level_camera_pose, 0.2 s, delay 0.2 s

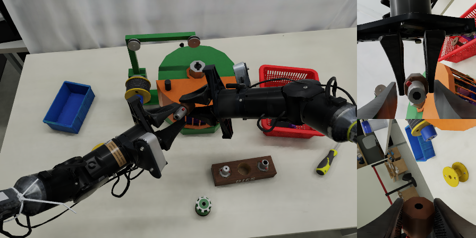R 13 477 316, -87 43 25, 29 85 -44, 28. L -14 467 282, 77 8 64, 27 86 -43, 34. Camera 716, -2 86 51, 100 2 0
R503619329413543525529585456028 L497617320577508564527586457034

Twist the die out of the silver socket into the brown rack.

R503619329413542526529585456020 L496617320577509564526586456031
